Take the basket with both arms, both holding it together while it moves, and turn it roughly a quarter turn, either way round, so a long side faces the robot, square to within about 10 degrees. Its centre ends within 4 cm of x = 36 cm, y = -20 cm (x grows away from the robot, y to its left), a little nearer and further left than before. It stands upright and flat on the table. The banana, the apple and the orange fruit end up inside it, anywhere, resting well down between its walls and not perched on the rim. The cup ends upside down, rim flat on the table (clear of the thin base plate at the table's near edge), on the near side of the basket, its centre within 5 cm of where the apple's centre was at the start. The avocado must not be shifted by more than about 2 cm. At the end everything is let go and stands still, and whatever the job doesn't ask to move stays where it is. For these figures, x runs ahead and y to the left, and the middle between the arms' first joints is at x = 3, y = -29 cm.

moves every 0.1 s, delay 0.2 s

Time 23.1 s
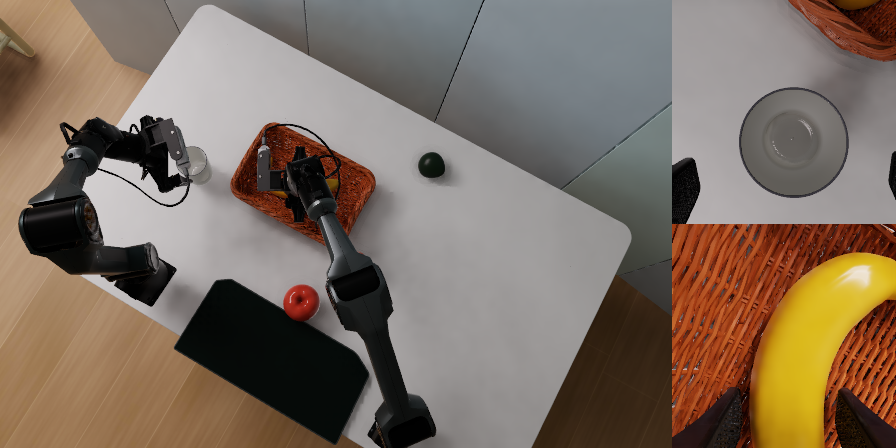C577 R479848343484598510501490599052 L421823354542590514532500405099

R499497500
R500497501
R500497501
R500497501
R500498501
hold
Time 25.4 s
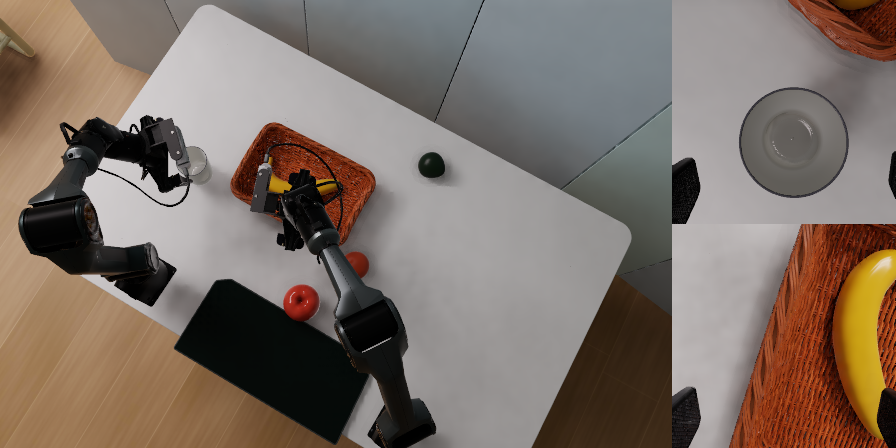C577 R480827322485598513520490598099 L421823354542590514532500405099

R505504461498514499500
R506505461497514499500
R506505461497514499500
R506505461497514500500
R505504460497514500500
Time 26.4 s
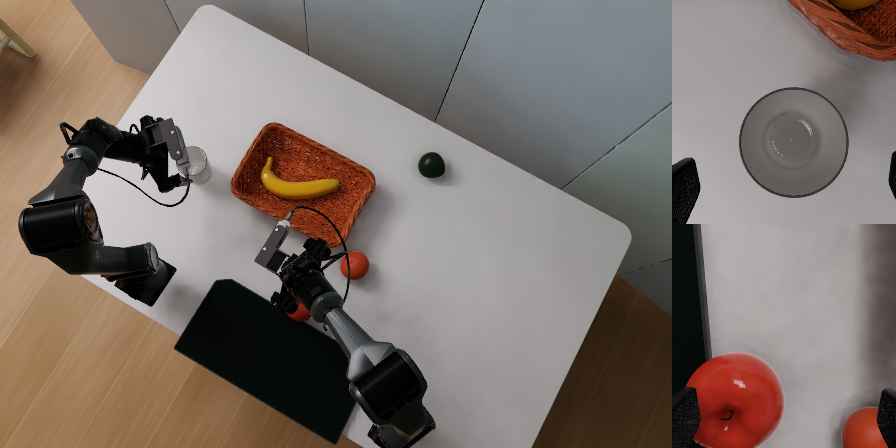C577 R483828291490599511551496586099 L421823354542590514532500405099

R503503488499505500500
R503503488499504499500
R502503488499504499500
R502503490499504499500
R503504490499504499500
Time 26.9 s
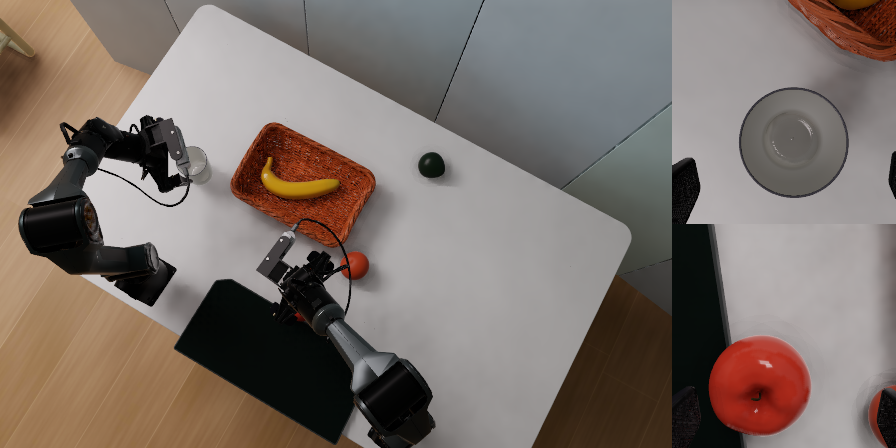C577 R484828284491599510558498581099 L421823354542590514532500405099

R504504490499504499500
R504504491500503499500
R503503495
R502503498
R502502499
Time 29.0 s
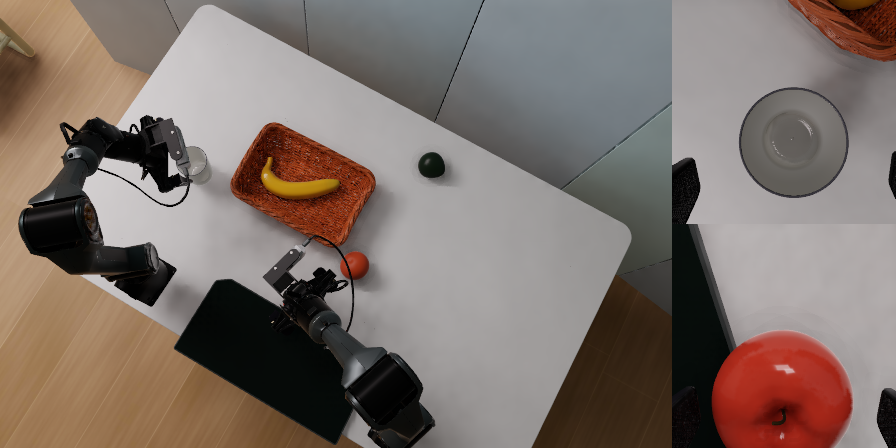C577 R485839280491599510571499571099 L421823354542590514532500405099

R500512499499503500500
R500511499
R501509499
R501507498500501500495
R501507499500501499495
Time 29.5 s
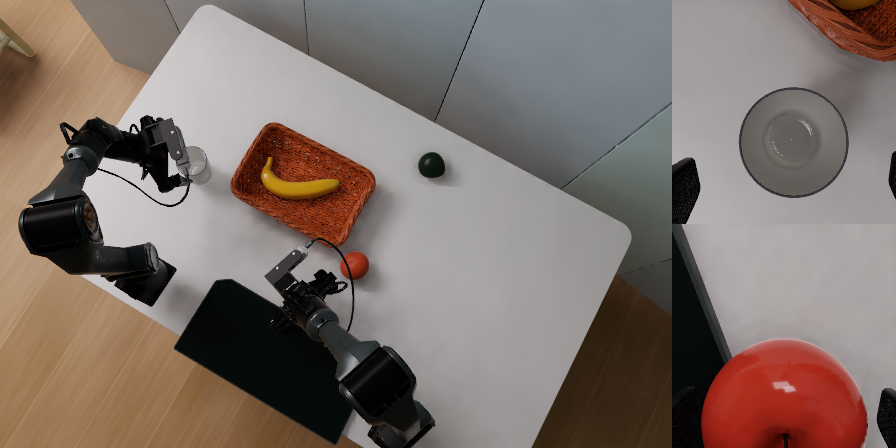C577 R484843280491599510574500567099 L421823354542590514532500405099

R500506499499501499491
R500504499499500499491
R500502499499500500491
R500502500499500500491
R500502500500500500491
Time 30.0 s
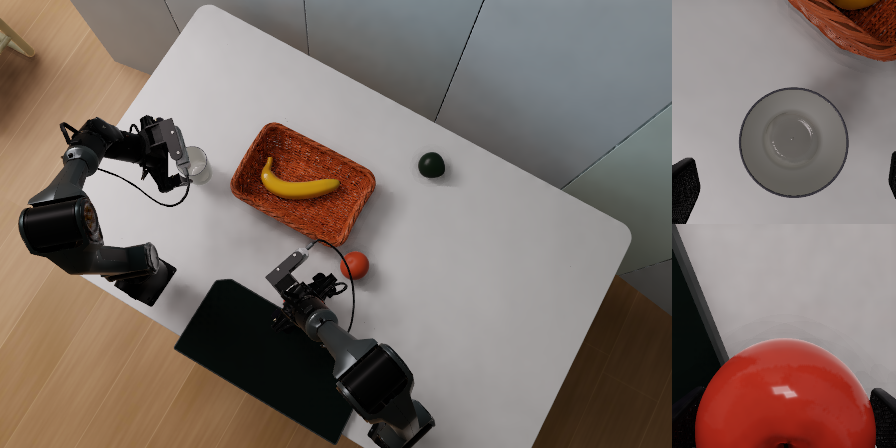C577 R485845279492599510575499567086 L421823354542590514532500405099

R500501500500500500491
R500501500499500500491
R500501500499500500491
R500501500500500500495
R501488502500500500495
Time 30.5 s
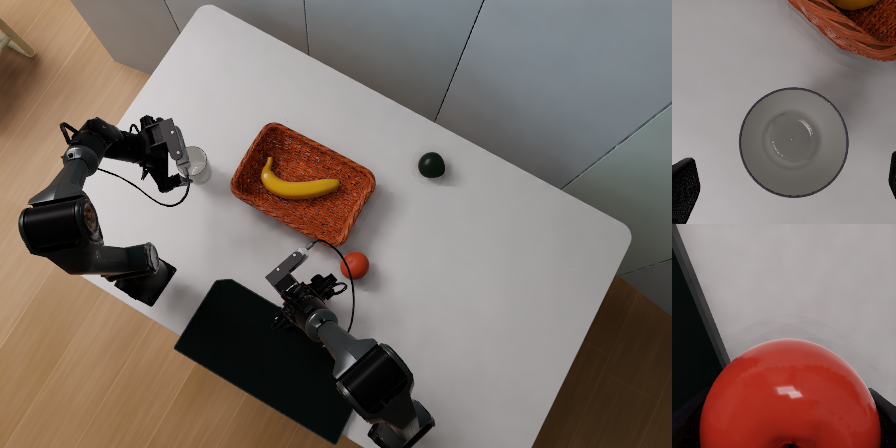C577 R485845279492599510574499567077 L421823354542590514532500405099

R502475505500501500495
R504465511500502500505
R506460518
R508461525500503500500
R510464529500503500500
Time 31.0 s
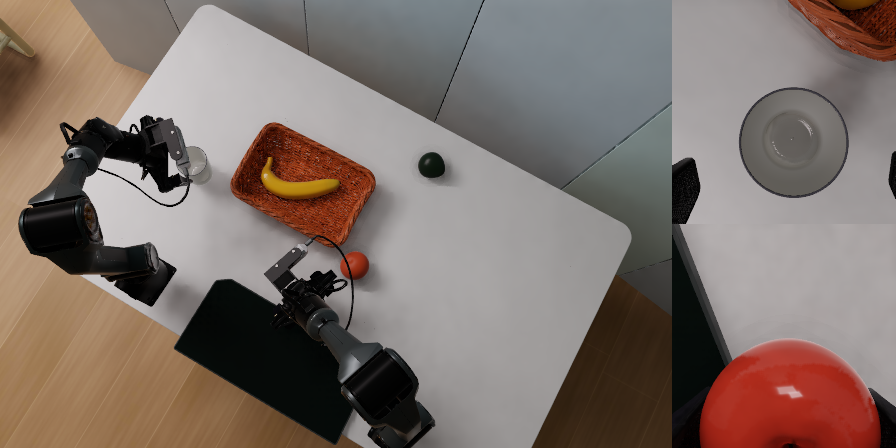C577 R485839281492599510574499567077 L421823354542590514532500405099

R511466531500504500500
R512467532501504500500
R512471533500504500500
R512474534500503499500
R513481535499503499500
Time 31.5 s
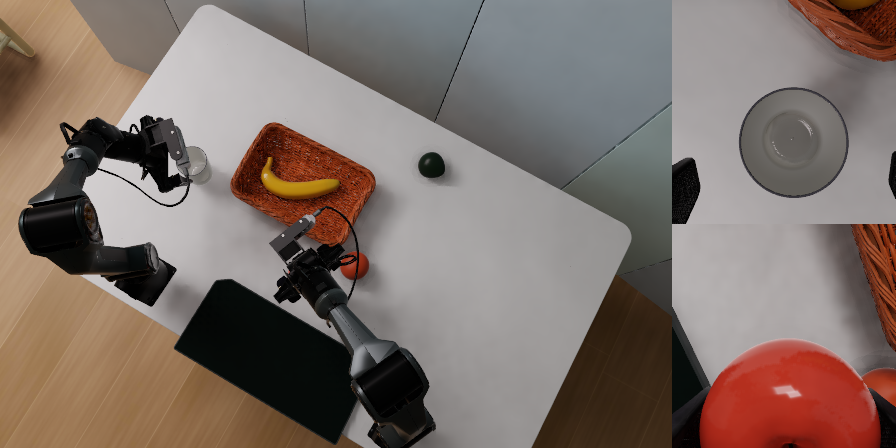C577 R488827294493599512578498563077 L421823354542590514532500405099

R514485536499504499500
R514490537499504499500
R514494538500504499500
R514499537500504500500
R514503537500504500500
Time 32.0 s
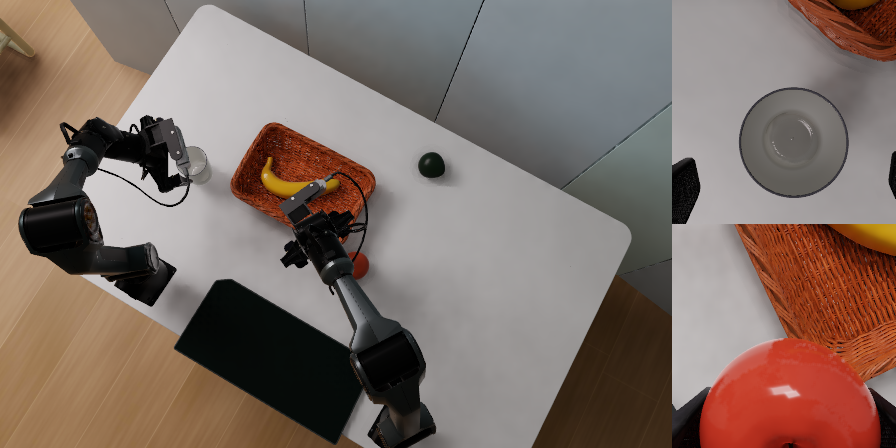C577 R493821310495599512581497559077 L421823354542590514532500405099

R513508535500504500500
R512511534500504500500
R510517528500503500500
R508520522
R505513514
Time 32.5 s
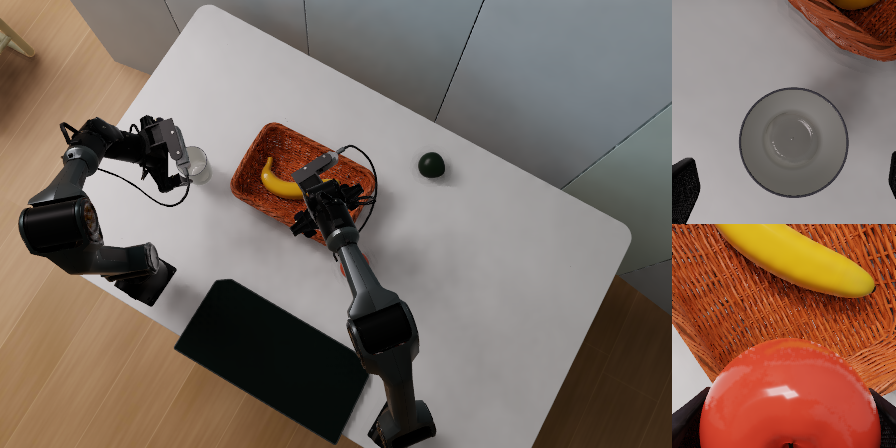C577 R498827325496599512584497555077 L421823354542590514532500405099

R502512511
R501511509
R500511509502501501500
R501509507
R502508504
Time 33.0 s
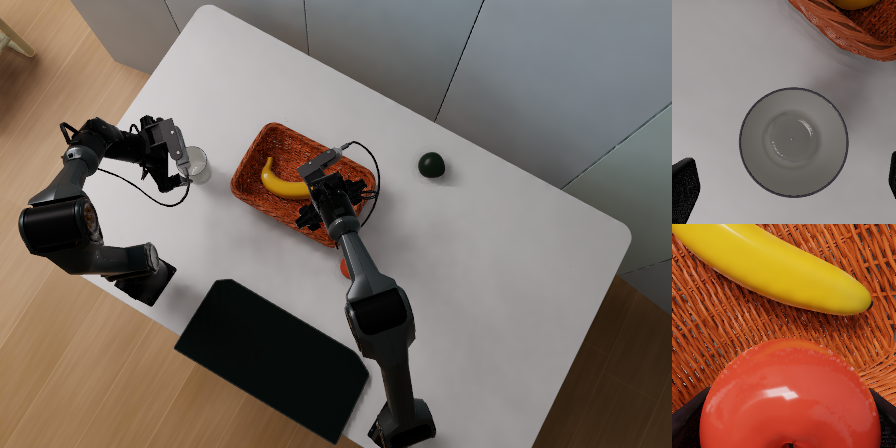C577 R499835329496599511584497554077 L421823354542590514532500405099

R502506503
R501505502
R501505501
R502506501
R502505501
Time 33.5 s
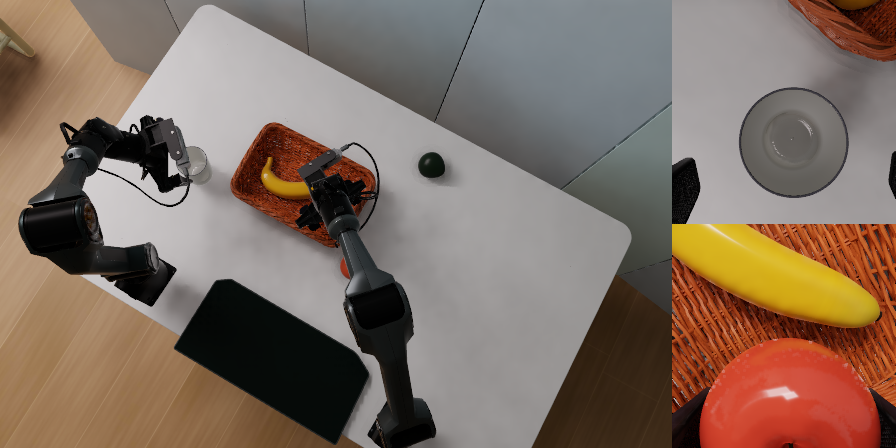C577 R499840330496599511584497554077 L421823354542590514532500405099

R502503501501501500516
R502501501501501500516
R502499502501501500509
R502499501
R502499501
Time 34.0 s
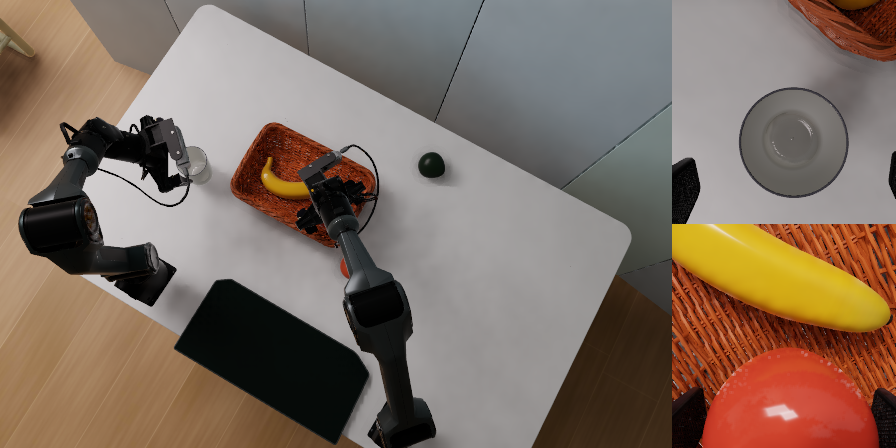C577 R499842330496599512584497554091 L421823354542590514532500405099

R503498501
R503498501
R503497501
R502498501
R502498501
R502498500
R501498500
R501498501
R500497501
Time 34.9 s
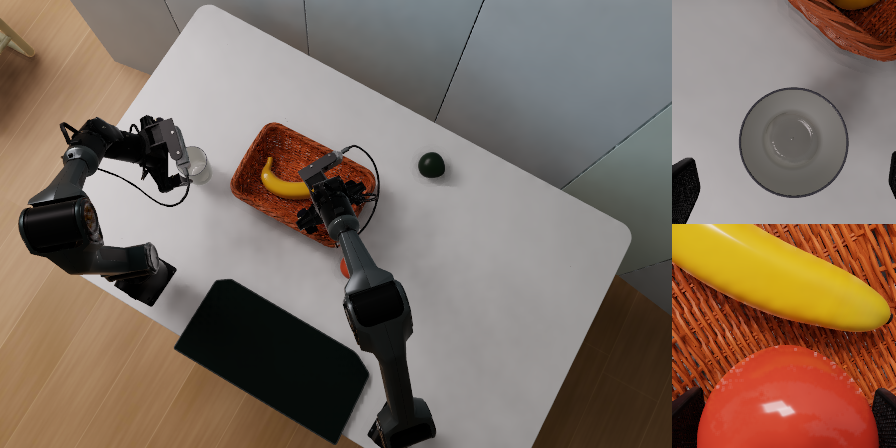C577 R499843330496599511584497553092 L421823354542590514532500405099

R500497501
R500483501
R500470500
R502465496500502501500
R503465492500503501500
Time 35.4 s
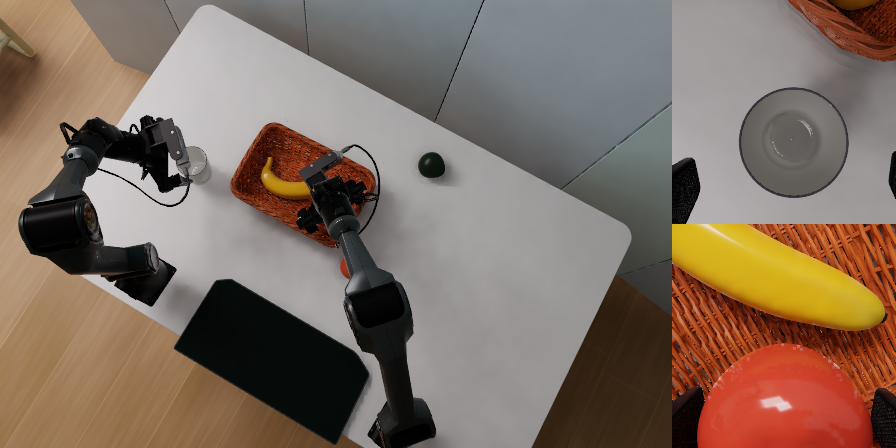C577 R499841331496599513585497553092 L421823354542590514532500405099

R506475485500507502500
R508484478500510503500
R512496469500514504500
R513503467502516505500
R513507466503518506500
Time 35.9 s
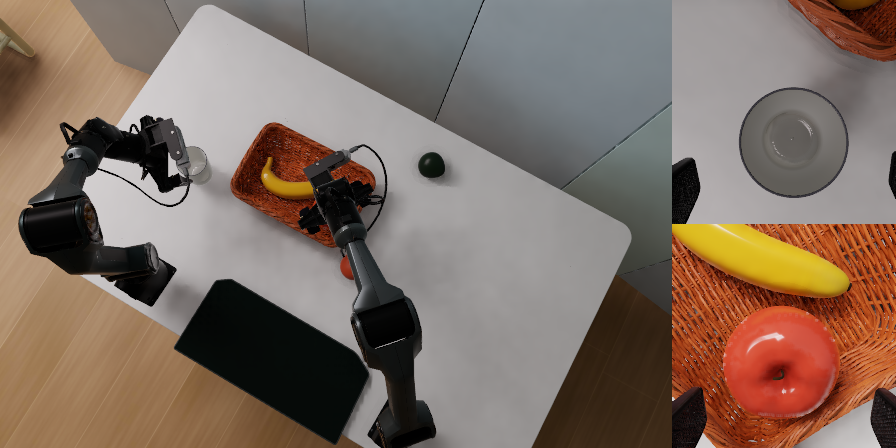C577 R502829326495599514589497546092 L421823354542590514532500405099

R513509466504518506500
R509505478503513504500
R508505481503511503500
R508504482503511503500
R509505480503511503500
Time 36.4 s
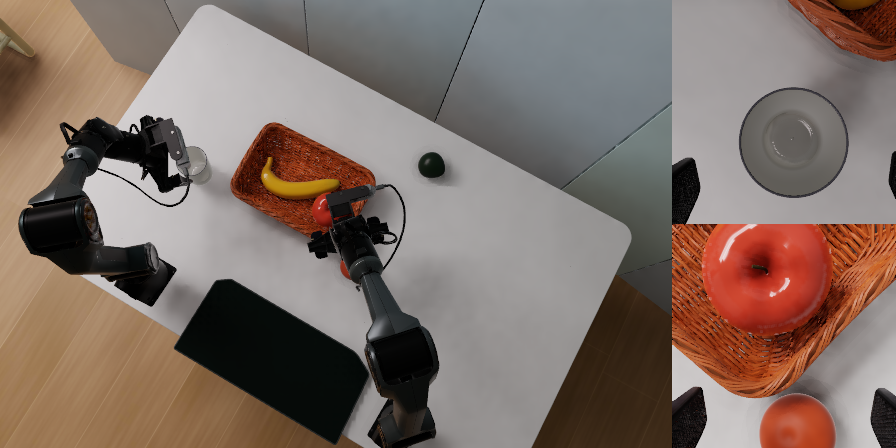C577 R508831312493598519597502525092 L421823354542590514532500405099

R506504487502508502500
R505503489501506502500
R505502490501505502500
R505503490501505502500
R504503491501505502500
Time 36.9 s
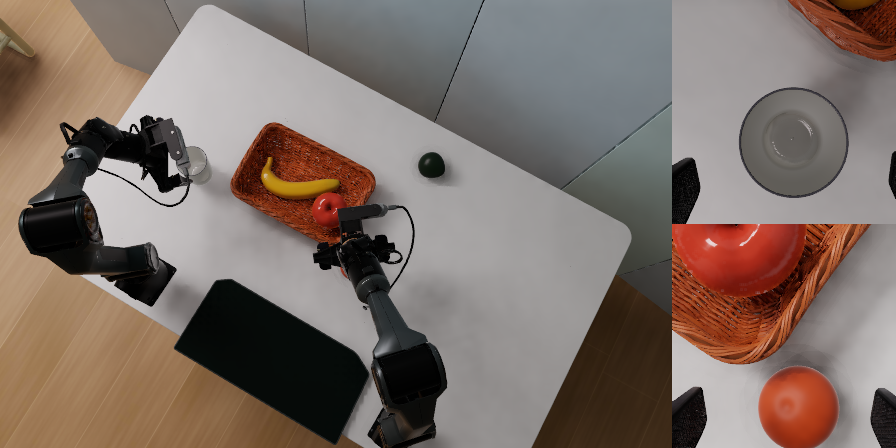C577 R511832305493597523599504514092 L421823354542590514532500405099

R503503492501505501500
R503502492501504501500
R503502492501504501500
R503502492501503501500
R502502495
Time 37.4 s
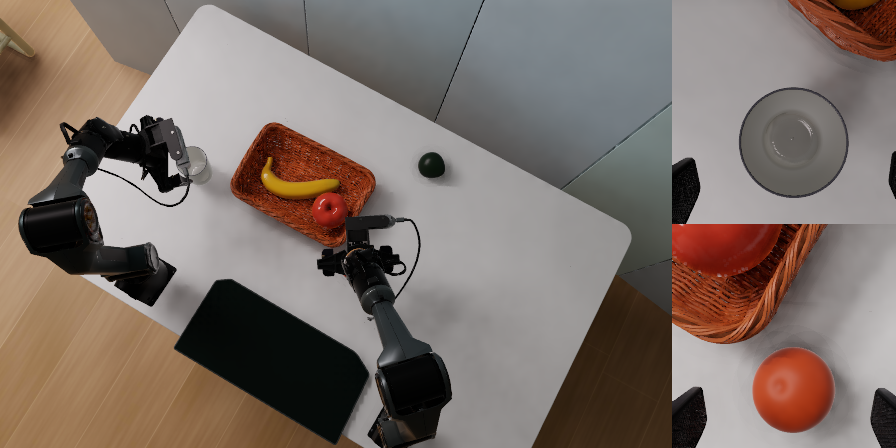C577 R512833302493597525600505507092 L421823354542590514532500405099

R501502498
hold
hold
hold
hold
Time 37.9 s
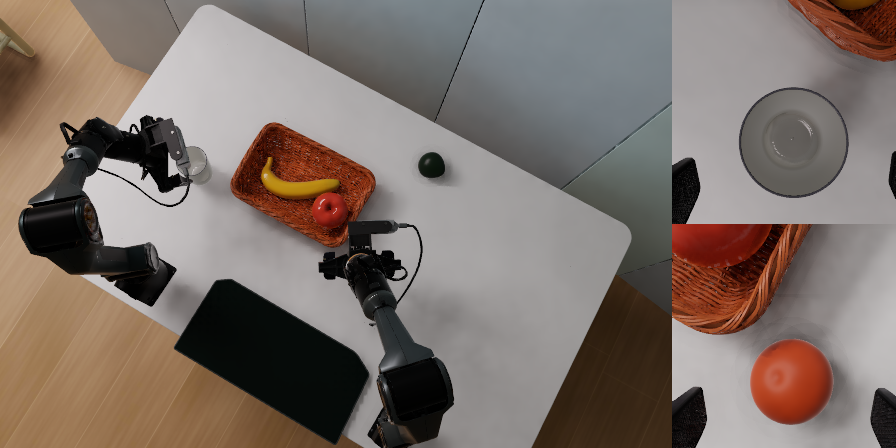C577 R513833300493596526600506505092 L421823354542590514532500405099

R500510500 L504509501
R500520499 L507518503
R500526499 L509524504
R500527499 L508525505
R500523499 L507520505500499501500
R500519500 L506517504
R500516499 L505514504
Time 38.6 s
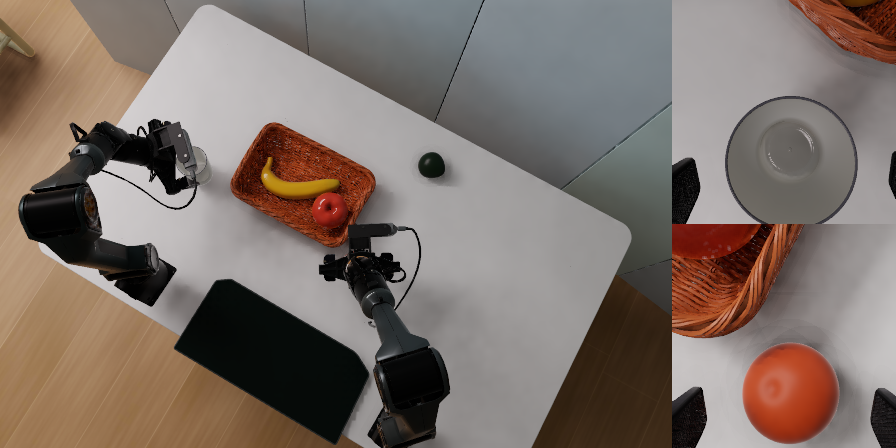C577 R513840300493596527600506505092 L424830354542590514532499405099

R500514499 L504513503
R500514498 L504512502
R500513498 L503512501
R500513498 L503511501
R501511498498500500495 L503510501500500502495
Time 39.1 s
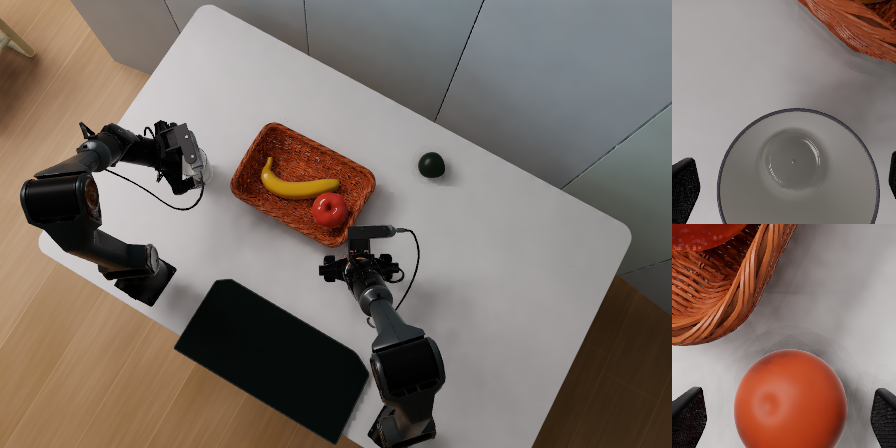C577 R513844300493596527600506505092 L425834355542590514533499405099

R501510498498500500495 L502508501500500502495
R501508498499500499491 L501506500500500501491
R500506498499500499491 L501505500499500501491
R499505497499500500491 L501504500499500501491
R499505497498500500491 L500504500499500501491
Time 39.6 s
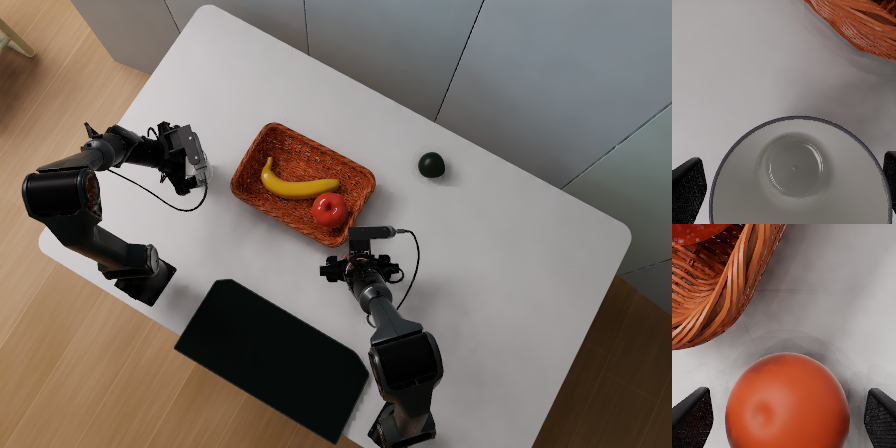C577 R513847301493596527600506504082 L426836356541590514533500405090

R499505497498500500491 L500504500499500501491
R499504497498500500491 L500503500500500501491
R499503498499500500491 L500501500500500500491
R499502499499500500491 L500501500500500500491
R500501499499500500491 L500500500500500500491
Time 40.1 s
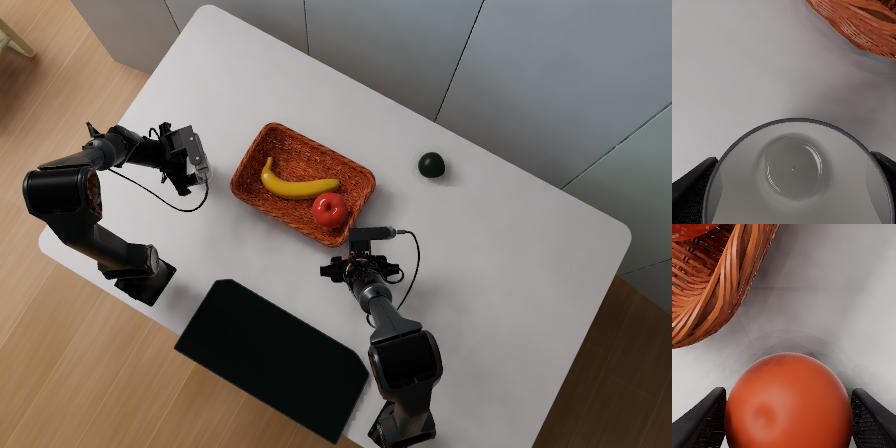C577 R514848300493596527600506504066 L426837355541590514532500405073

R500501499499500500491 L500500500500500500491
R500501499499500500495 L500500500500500500491
R500501499499500500495 L500500500500500500495
R500501499500500500495 L500500500500500500495
R501487499500500499506 L500495500500500500495
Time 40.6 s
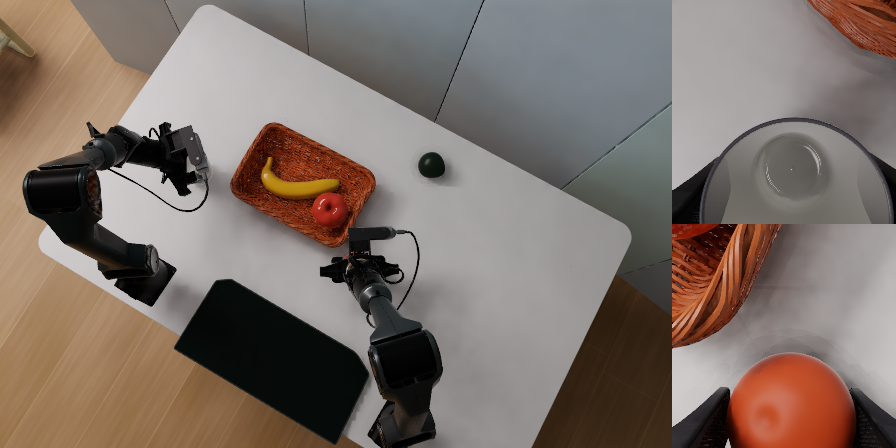C577 R513848300493596526600506504063 L426837355541590514532500405066

R501472499 L500491500500500500506
R500460500 L500487500
R498452502 L501484500
R495452507 L502482501
R494454509 L502482502
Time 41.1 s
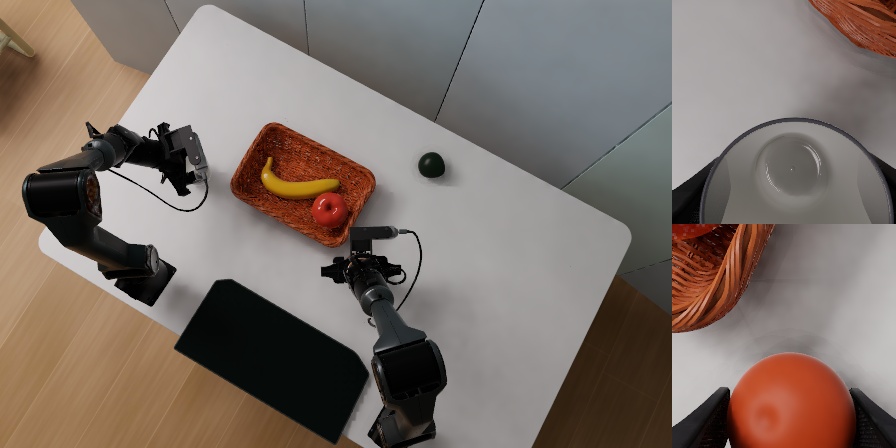C577 R514841299495597524600505503063 L426836355540591513533499406066

R490459514503499502500 L502482502
R487463519503499502500 L502483502
R483468526504499502500 L503484501500500499500
R480472531504499502500 L503484501499500499500
R478478534504499502500 L503484501499499499500
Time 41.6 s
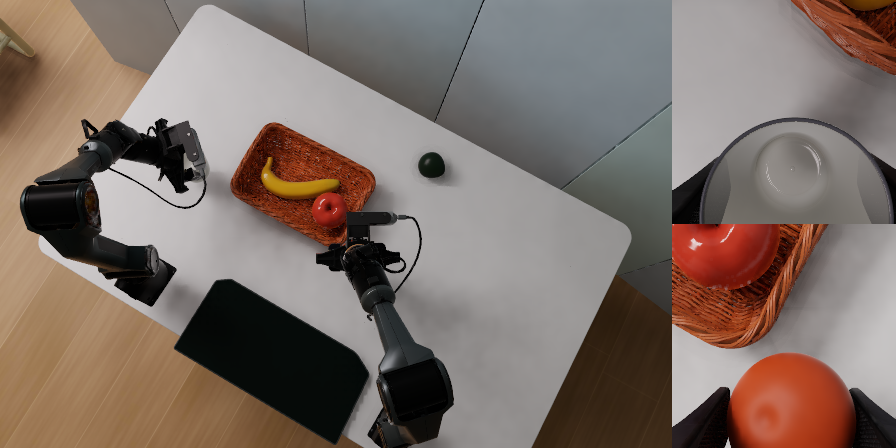C577 R511827304493596525600506503063 L426831355540591513533499406066

R478482534503499502500 L503484501499499499500
R477484535503499502500 L504484501499499499500
R477485535503500502500 L504485501499499499500
R477487536503500502500 L505486501498499498500
R477488536503500502500 L505487501497498498500
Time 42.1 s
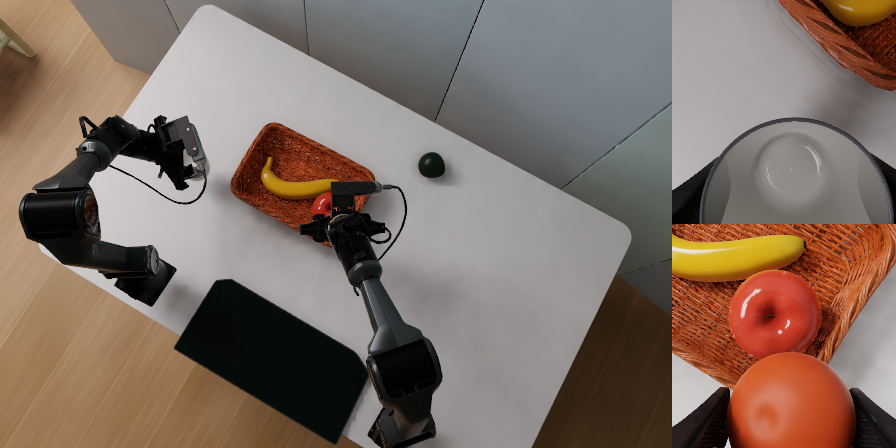C577 R503820319491595529600509504063 L427827355541591512535496407066

R476490536504500502500 L505487501497498498500
R476492536504500502500 L506486501497498499500
R476494536504500502500 L506486501497498499500
R476496536503500502500 L506486501497498499500
R476497536503501502500 L506488501497497498500
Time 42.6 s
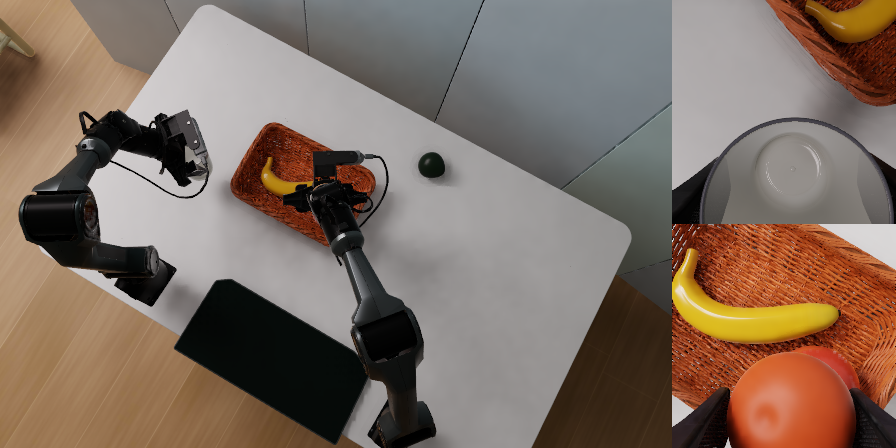C577 R494819334489594532599510506063 L429823355542590508538491408066

R476499535504501503500 L506489501496497498500
R477501534504501503500 L507490501496496498500
R478502533504500503500 L508490501496496498500
R481507528503500502500 L508491500495496498500
R483511523503500502500 L508490500495497498500
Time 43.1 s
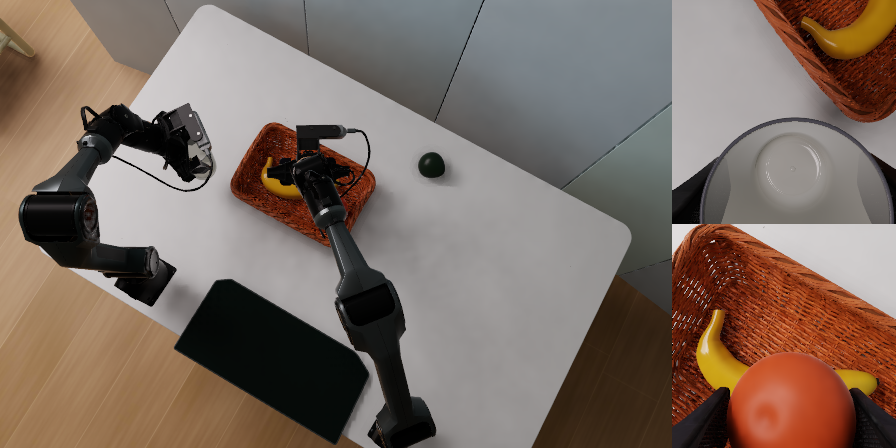C577 R485823349487593534599512506063 L432821355543590505543485411066

R487518516 L508491500495497498500
R489523512 L508492500494496499500
R492525509503501501500 L508493500494496499500
R493525508504501502500 L507493500494496498500
R494522507504500502500 L507493500494496498500
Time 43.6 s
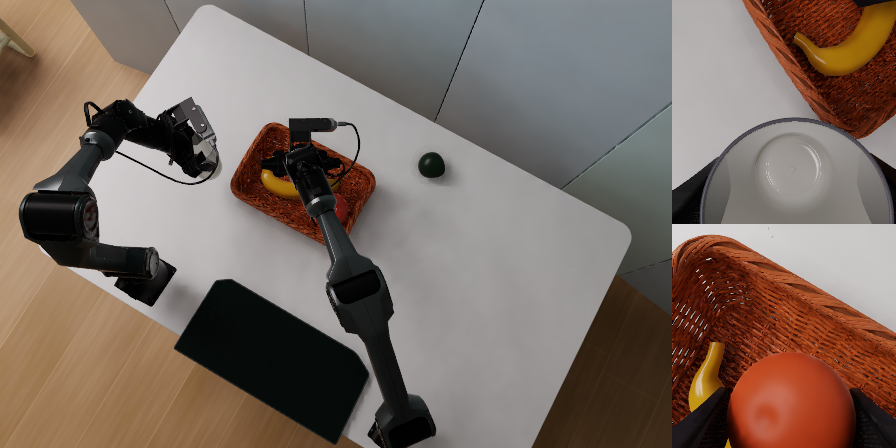C577 R481835355486593533599512506063 L435818355545589502548477415066

R495520506504500501500 L508492500494496498500
R496511505503500501500 L509492500494496498500
R497502505503501501500 L509492500494496498500
R497496505503500501516 L509492500494496498500
R498496504503500501516 L509492500494496497500
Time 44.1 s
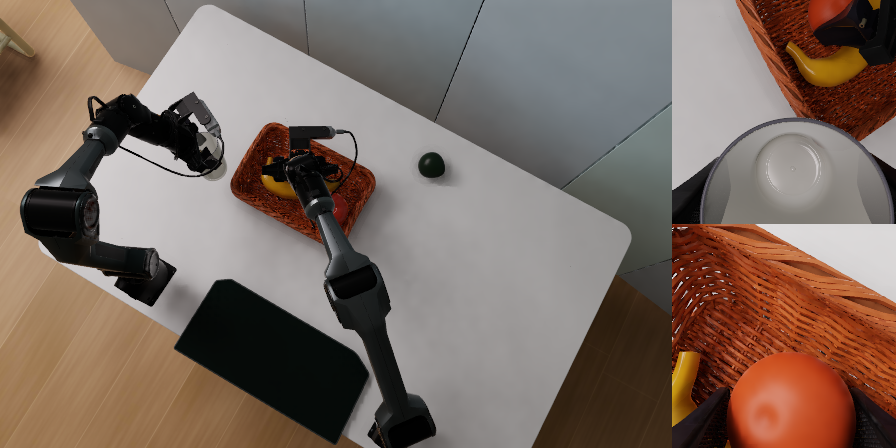C577 R480845356485593534599513506063 L438816355547588498553470421066

R498495503503500500509 L509492500494496497500
R498493504503501501500 L510491500494496497500
R498478503503501501500 L510491500494496497500
R499463503503501501500 L510490500494496497500
R503454501502502505500 L516487500489492496500
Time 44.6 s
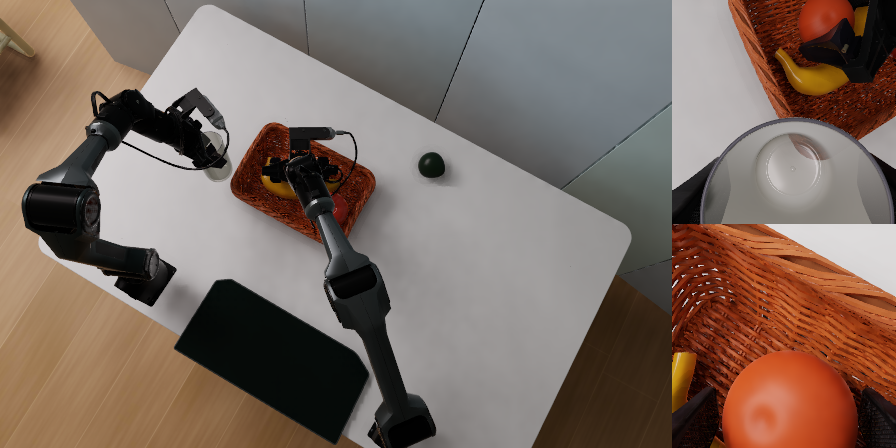C577 R480847356485593534599513506077 L440815354549587493557463426066

R506449499501504509500 L522484500485489494500
R512451498501506514512 L526482499482486493500
R518457495499508517512 L528481498481485493500
R522463493498509520506 L528481498480485493500
R522463494499509522500 L528481499480485493500
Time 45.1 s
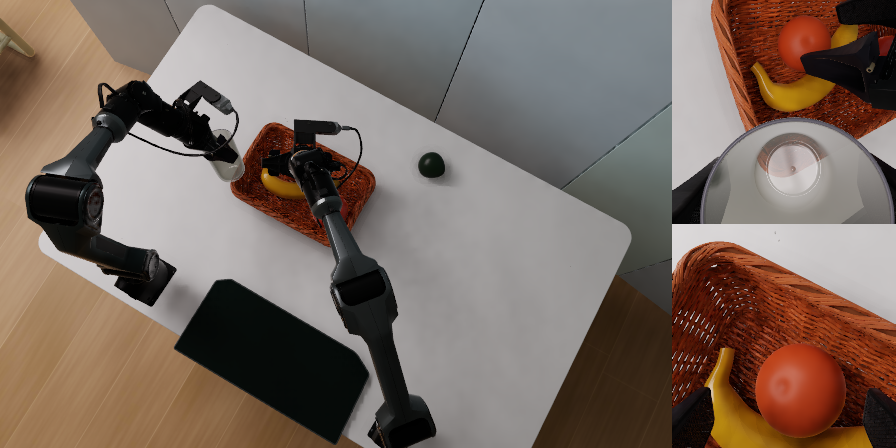C577 R481833355478591535597523501086 L447811354554583486564448443066

R521462495500510523500 L528481499480485493500
R521462495500510523500 L528481499481485492500
R520461495500510523500 L528481498481486492500
R520462495500510523500 L528482499481486492500
R521461494500510523500 L528482499480486493500
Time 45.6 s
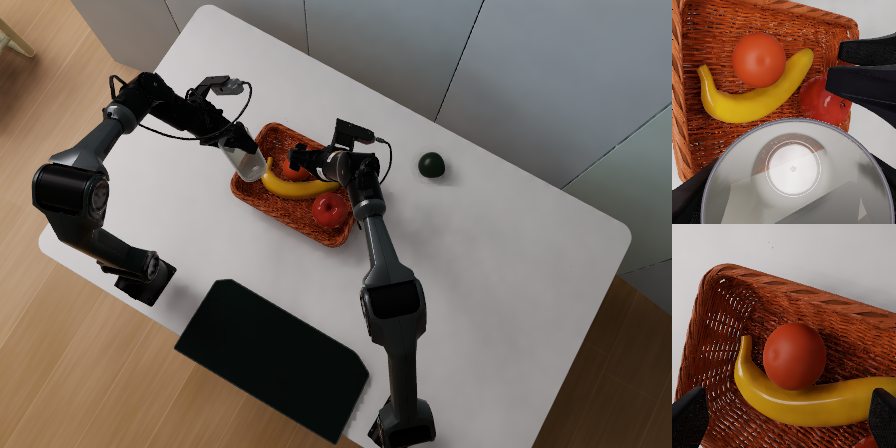C577 R490822351457583534585550485089 L458806354564573478569432475066

R521462494500510522500 L528482499480486493500
R521461492500509523500 L528482499480485492500
R520462490499509523500 L528482499481485492500
R520462489499509523500 L528482500481485492500
R519462489499509523500 L527484500481485493500
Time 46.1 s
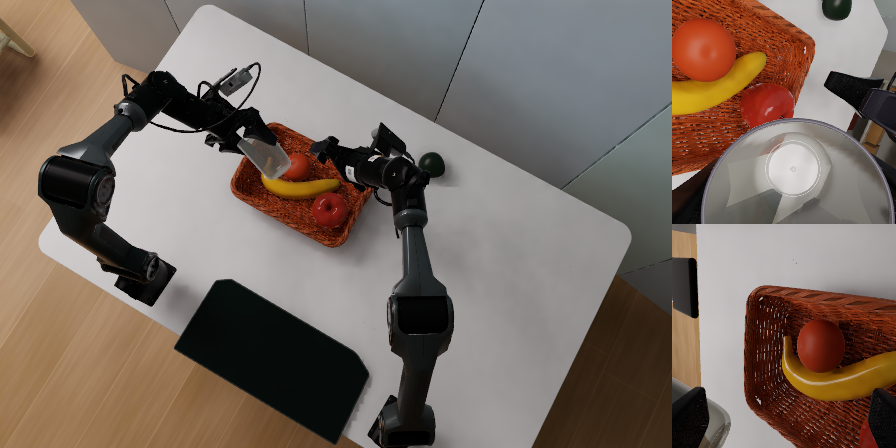C577 R499809349439568541562573471089 L469801353575561474565424509066

R519462489499508523500 L527486500480485493500
R519462489499508523500 L526488500480485493500
R519462489499508523500 L526488501481485493500
R519461488499508523500 L526488501481485493500
R519461488499509523500 L526488501481485493500
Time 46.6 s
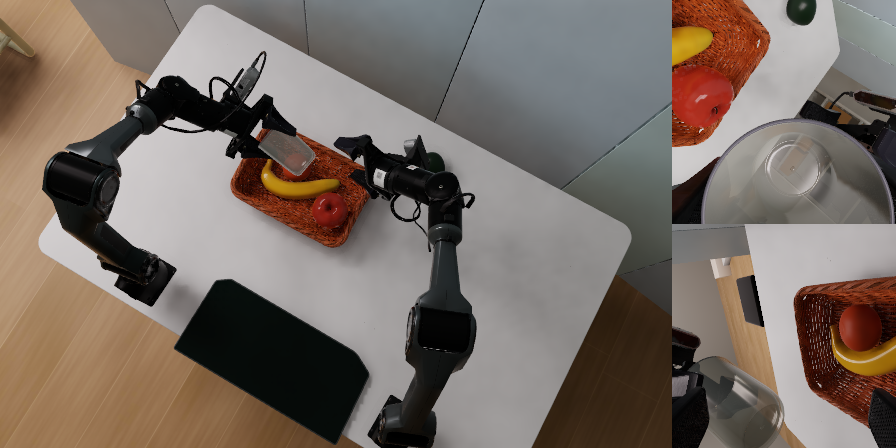C577 R508798346428549549531586460089 L479796353585548476553426542066

R518463489499508521500 L524489501482486494500
R513470491500506516500 L518491501487489495500
R506479494501502510500 L517491501487490495500
R501485495501500505500 L516491501488490495500
R498489496501499503500 L516491501488490496500
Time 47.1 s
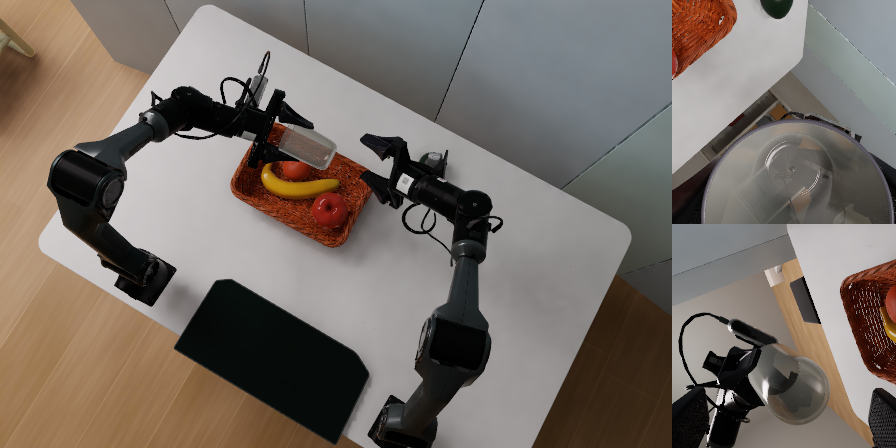C577 R516788344424531558502589455089 L489793353591537483538436567066

R498490496 L511493501492493497500
R498490496 L509494501493495497500
R498490496 L509494501494495497500
R499492497 L509494500493495497500
R499495498 L510494500493495497500
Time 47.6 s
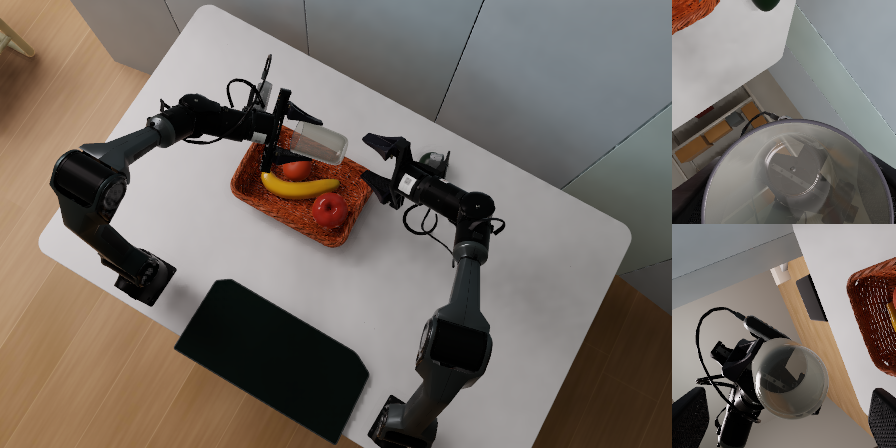C577 R516786343424529558500589455089 L494792353594532489528445578066

R500498499 L509493500493494497500
L508494500494495497500
L505495500496497498500
L503495501
L502495501
